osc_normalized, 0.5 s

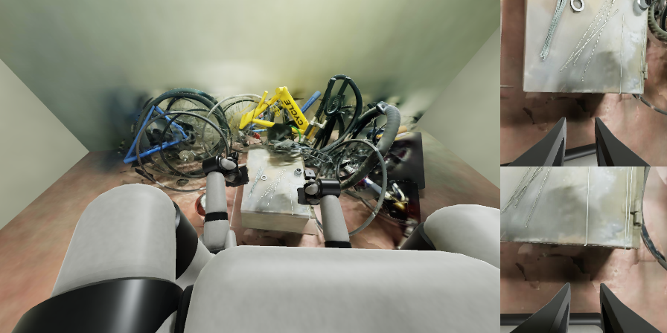R 466 -175 495, 43 0 -90, -2 -100 -1, 24. L 520 97 549, 43 -37 -82, 0 -91 41, 23. Base. Camera 66 64 1116, 69 1 -72, 3 -100 0

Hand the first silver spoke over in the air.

[0.000, 0.000, 0.000, 0.000, 0.000, 0.000, 0.47, 0.000, 0.000, 0.000, 0.000, 0.000, 0.000, 0.47, 0.156, 0.004, -0.007]
